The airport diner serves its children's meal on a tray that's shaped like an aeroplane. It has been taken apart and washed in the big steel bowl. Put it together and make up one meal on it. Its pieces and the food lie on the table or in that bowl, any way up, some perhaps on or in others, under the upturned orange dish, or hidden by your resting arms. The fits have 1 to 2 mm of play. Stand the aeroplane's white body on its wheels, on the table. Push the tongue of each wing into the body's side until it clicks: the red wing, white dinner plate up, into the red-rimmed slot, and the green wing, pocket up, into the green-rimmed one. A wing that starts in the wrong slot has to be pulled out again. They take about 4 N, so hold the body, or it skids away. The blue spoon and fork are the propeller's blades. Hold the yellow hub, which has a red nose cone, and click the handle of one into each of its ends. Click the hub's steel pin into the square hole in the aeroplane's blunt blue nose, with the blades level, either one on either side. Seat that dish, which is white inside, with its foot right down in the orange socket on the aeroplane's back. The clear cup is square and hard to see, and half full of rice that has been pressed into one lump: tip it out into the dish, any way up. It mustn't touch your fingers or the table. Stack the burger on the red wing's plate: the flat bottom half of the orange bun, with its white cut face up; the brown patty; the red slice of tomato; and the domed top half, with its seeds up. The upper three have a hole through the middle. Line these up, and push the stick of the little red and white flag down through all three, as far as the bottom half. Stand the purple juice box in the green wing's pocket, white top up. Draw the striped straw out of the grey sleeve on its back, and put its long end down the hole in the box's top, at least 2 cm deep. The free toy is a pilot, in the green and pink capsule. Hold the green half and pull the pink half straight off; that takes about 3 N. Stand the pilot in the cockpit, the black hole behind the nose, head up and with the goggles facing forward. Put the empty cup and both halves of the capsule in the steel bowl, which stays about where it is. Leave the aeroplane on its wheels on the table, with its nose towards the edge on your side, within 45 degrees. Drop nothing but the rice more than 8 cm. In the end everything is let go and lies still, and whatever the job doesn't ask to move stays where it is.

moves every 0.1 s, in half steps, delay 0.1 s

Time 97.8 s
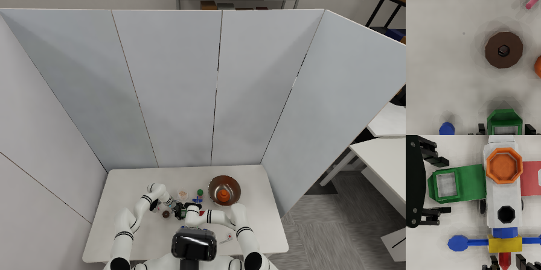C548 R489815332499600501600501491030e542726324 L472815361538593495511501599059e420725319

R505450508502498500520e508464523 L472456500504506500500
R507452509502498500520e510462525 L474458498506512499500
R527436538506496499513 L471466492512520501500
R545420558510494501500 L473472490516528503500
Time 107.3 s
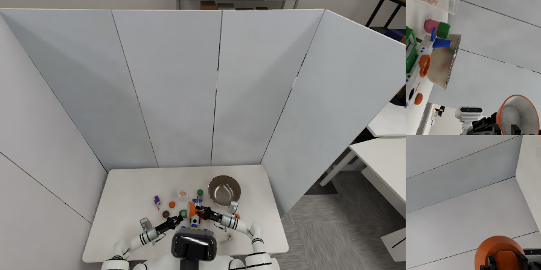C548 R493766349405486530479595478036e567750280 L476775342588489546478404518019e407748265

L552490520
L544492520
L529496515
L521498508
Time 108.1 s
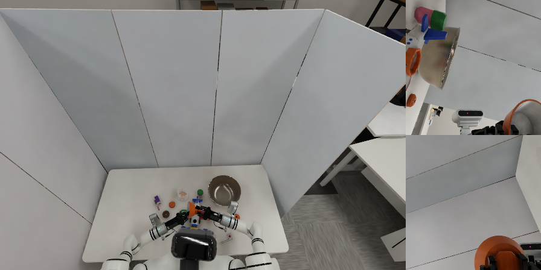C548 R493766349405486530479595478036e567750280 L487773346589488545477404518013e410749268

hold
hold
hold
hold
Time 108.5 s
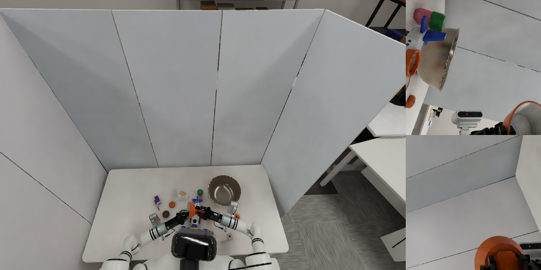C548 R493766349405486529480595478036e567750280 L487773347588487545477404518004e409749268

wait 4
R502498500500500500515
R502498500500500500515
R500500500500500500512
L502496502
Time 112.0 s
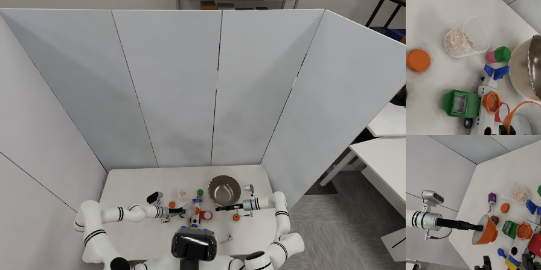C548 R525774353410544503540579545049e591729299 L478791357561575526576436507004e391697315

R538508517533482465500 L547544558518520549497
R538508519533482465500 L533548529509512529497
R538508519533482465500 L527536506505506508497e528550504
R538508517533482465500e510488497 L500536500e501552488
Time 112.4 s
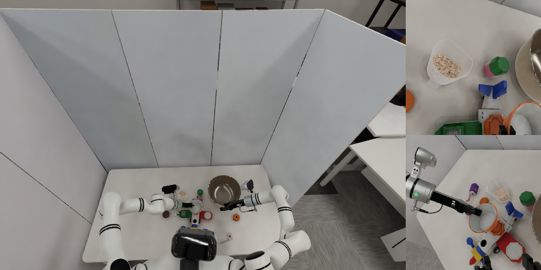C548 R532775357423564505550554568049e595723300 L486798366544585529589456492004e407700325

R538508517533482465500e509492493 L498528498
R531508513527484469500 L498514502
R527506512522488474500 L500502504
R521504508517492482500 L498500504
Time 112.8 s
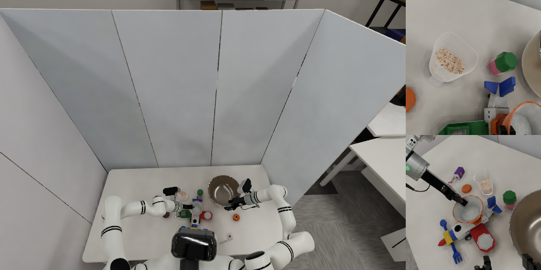C548 R539777360439579512550526583049e597721299 L486802365543585529590457492004e407706323

R514504505511494489500 L498500504e495514492
R508502501505498493500 L498500504e495514492
L496502502
L498500504
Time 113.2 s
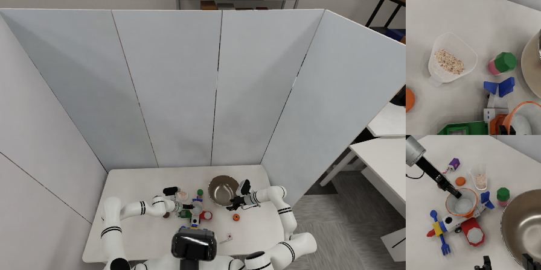C548 R541778361445582515549517586049e598720298 L486802365544585529590457492004e406708323

L500498504
hold
hold
hold
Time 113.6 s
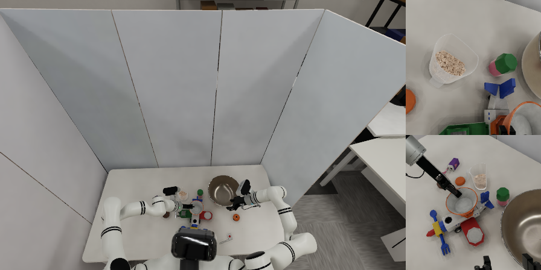C548 R541778361445582516549516586049e598720297 L485802366544585529590457492004e406708323

hold
hold
L498508500
L498514502
L498512500
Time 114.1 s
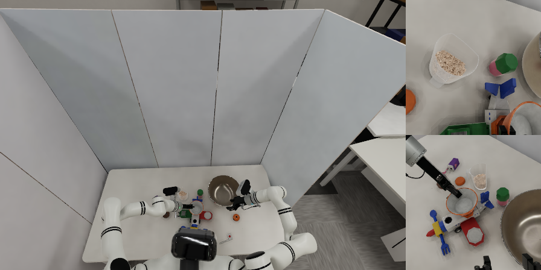C548 R541778361445582516549516586049e598720297 L485803366544585529590457492004e406708322

L500510498
L500512498
L498510498
L500512498
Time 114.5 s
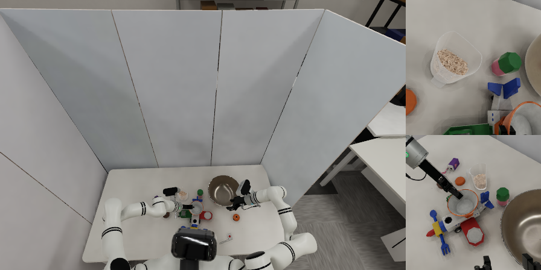C548 R541778361445582516549516586049e598720297 L485805366544585529590457492004e407710322

L500514500e501520494
L500510498e499518492
L500504498
hold
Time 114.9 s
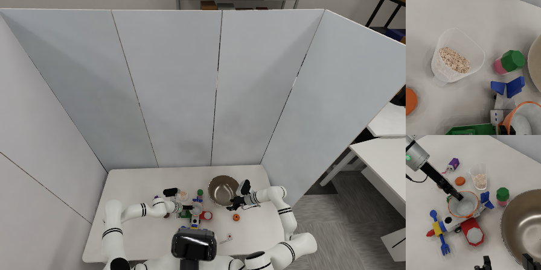C548 R541778361445582516549516586049e598720297 L485807366544585529590457492004e407712321

hold
hold
L500500500498500500516
L500500500498500500516
L500500500500500500512
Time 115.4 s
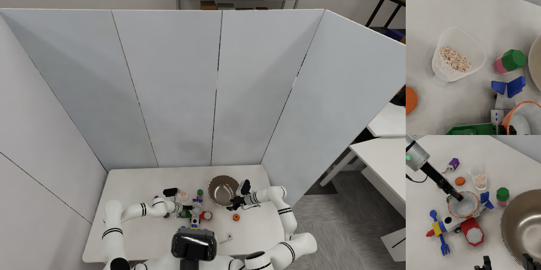C548 R541778361445582516549516586049e598720297 L485807366544585528590457492011e407712321

L500500500
hold
hold
L493488495
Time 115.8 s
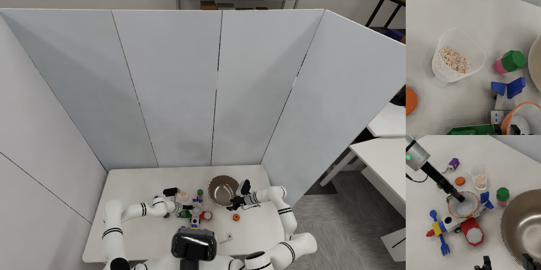C548 R541778361445582516549516586049e598720297 L485807366543585529590457492018e407712321

L489478491
L479466494
L473460490
L471462494498492498515
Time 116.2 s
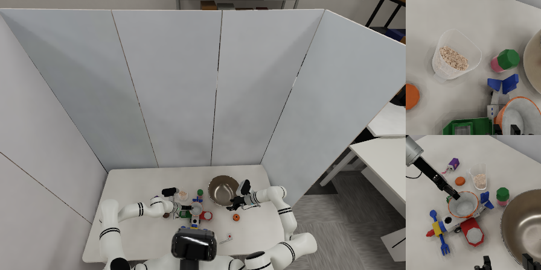C548 R541778361445582516549516586049e598720297 L483801364544585528590456491018e403709321

L472468496495488494515
L474482500491480489509
L478492506487472485500
L481502508482466481500e473530470
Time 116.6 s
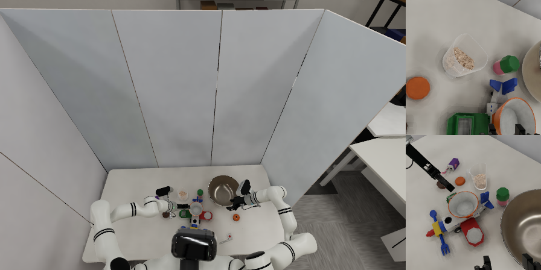C548 R541778361445582516549516586049e598720297 L479796363546584529588452501032e398706318

L483504512482462477500e475538464
L479514508478458476500
L483512510480458474500
L483510512480458476500
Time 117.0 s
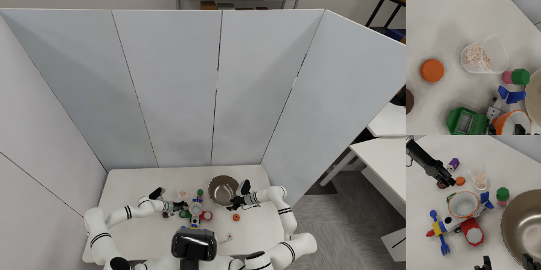C548 R541778361445582516549516586049e598720297 L476796365552580531573440534032e392712312

L483510510480460476500
L485508511480460476500
L483510512480460476500
L485510511480460476500e495538462
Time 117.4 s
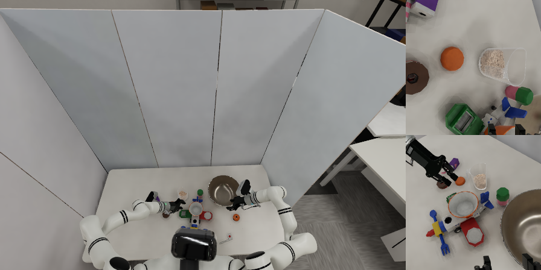C548 R541778361445582516549516586049e598720297 L473798368556575536547436561032e390718305

L483510512480458476500e496540460
L482514506478460476500
L483512510480460476500
L483508514480458476500
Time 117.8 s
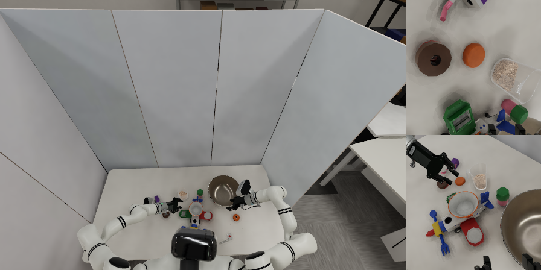C548 R541778361445582516549516586049e598720297 L470799370557570542514441580032e389724299

L485510509482460476500
L483510512482460476500
L483512510480460476500
L485510511480460478500
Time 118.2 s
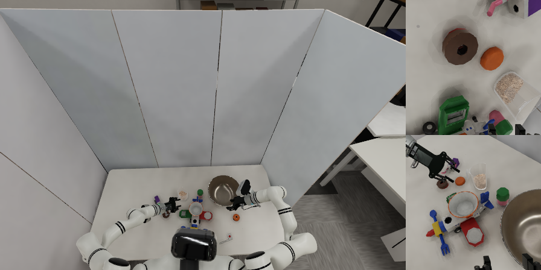C548 R541778361445582516549516586049e598720297 L467800373556566549479454586032e390730292

L485510509480462478500e523540462
L487510507482462476500e527542460
L486514505480460474500
L485514507480462476500
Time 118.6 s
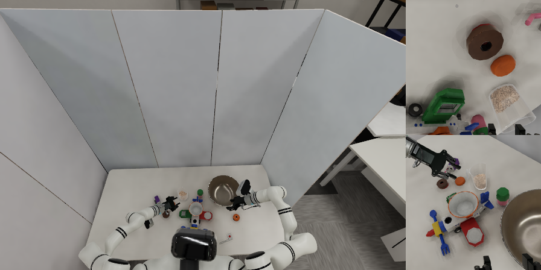C548 R541778361445582516549516586049e598720297 L463802376553564556447473581032e394737285

L485510509480460478500
L488510505482466481500e538532473
L494508505486474483500
L496506502489480487500
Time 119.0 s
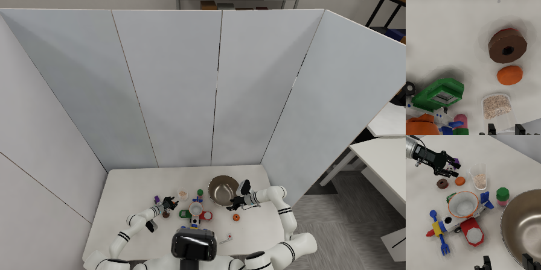C548 R541778361445582516549516586049e598720297 L460803378547564561427491567032e399742281

L496506500493486493500
L498504500498494496500
hold
hold
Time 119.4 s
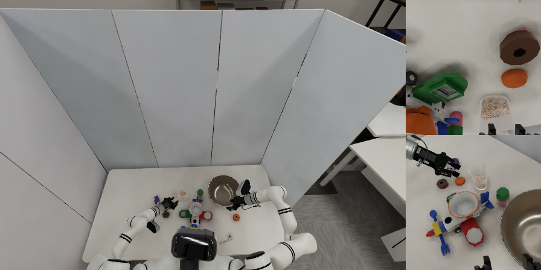C548 R541778361445582516549516586049e598720297 L460804378546564562420500560032e402745279

hold
hold
L509514513
L520526526
L529524528
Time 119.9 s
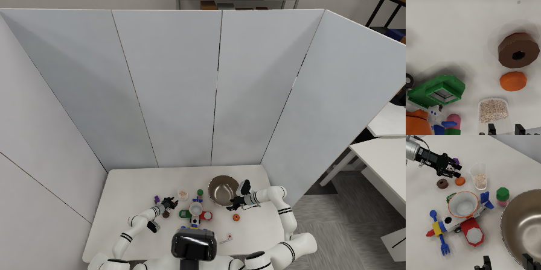C548 R541778361445582516549516586049e598720297 L459805379545564562419499559032e403745280

L530522525
L522516518
L519510512
L511506507
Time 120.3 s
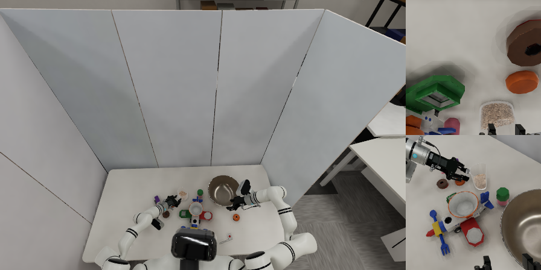C548 R541778361445582516549516586049e598720297 L464811385545564562419499559032e407745286

L508502501
L504500500500500498474
L504500500500500498474
L502500500500500500484
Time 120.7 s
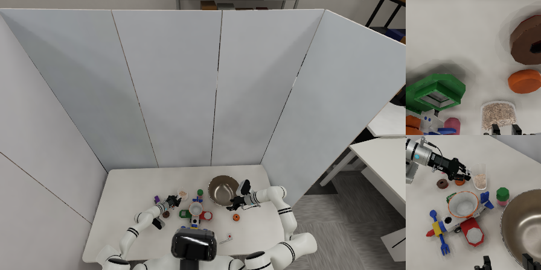C548 R541778361445582516549516586049e598720297 L465811385546564562419500559019e408745287

L502500498500502500489e493494507
L502500498500502500489e493494507
L498500502500500500489
hold
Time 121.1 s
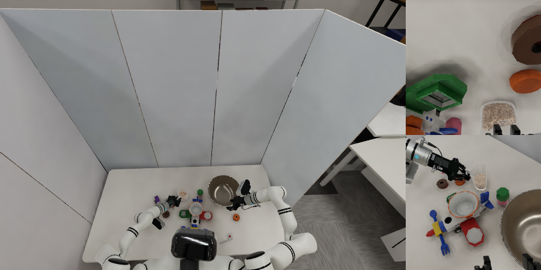C548 R541778361445582516549516586049e598720297 L465811385546564562420500560017e407745287

hold
hold
hold
L500486498
L500472498
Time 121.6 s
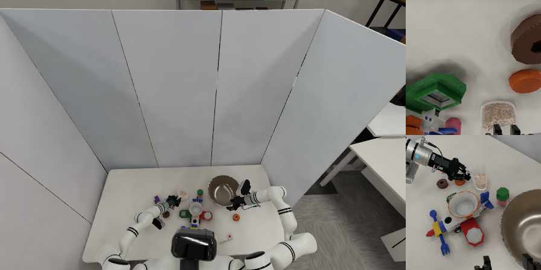C548 R541778361445582516549516586049e598720297 L465811385546564562420500560017e407744287

L500450502
L498438502
L498410502502502502490
L498390500502502504490
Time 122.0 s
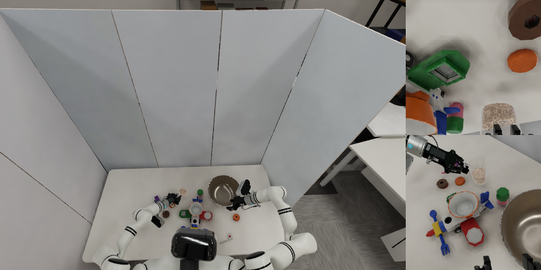C548 R542778361445582516549516586049e598720297 L466800385546564561420501560017e405744287

L508402505509514511490e512498517
L518426502512526519490e518498526
L534450497512528519490
L536456501516532521490
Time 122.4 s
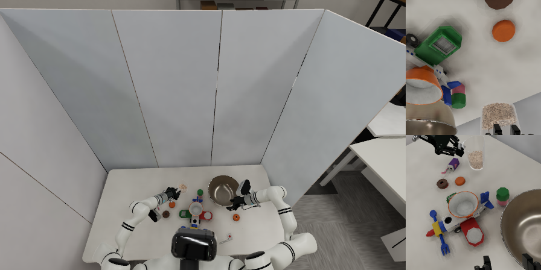C548 R542778361445582516549516586049e598720297 L467783385547565560428490568017e405742291

L532468501516536525490
L536470503518538526490
L536474503518540526490
L534478501518540526490
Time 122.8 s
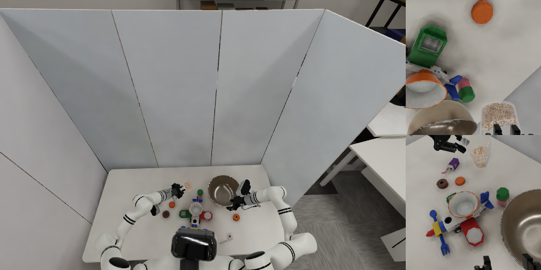C548 R542778361445582516549516586049e598720297 L475776385550567555452469582017e403736300

L532480501520540526490e507476536
L532484499520540524490e511480531
L534486497518538523490
L532488495518540524490
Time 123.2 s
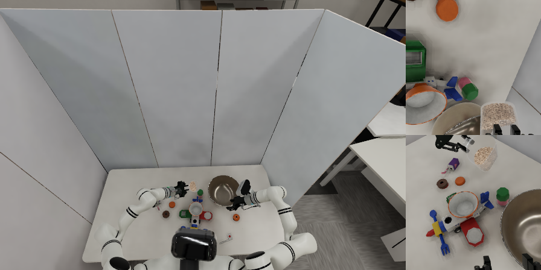C548 R542778361445582516549516586049e598720297 L481774385553570549485451586017e404730307

L530490497520540524490
L530492497520540524490
L530492497520540522490
L530490497520540522490
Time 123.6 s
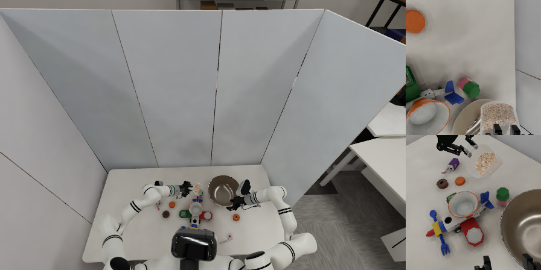C548 R542778361445582516549516586049e598720297 L487773384553573543521439577017e406725313

L528494496520540522490
L528494494520542522490e524484522
L526496494520542522490e524486520
L529496491518540521490
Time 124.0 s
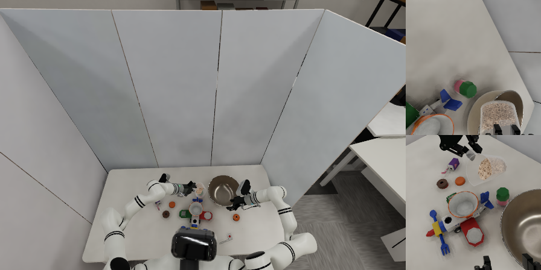C548 R542778361445582516549516586049e598720297 L491772383553576539550436558017e409720318

L527498492518542521490
L525498492520542520490
L523498492520540520490
L523500492518542521490
